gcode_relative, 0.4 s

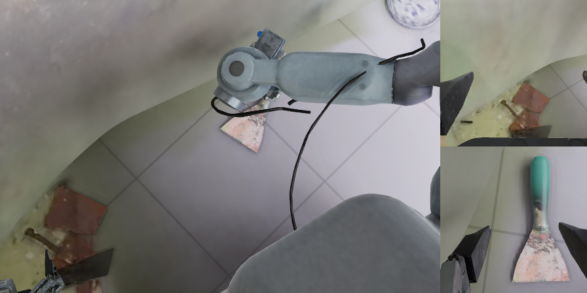R 411 -209 105, 12 -23 -97, -90 -43 -1, 69. L 296 335 393, 77 -20 -60, -27 -96 -3, 101. Camera 115 60 1445, 16 -9 -98, -51 -86 0

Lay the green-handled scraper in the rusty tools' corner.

T1 G91 G1 X-12.5 Y-19.4 Z-44.8 A-0.3 B0.1 C-0.4 S68.8
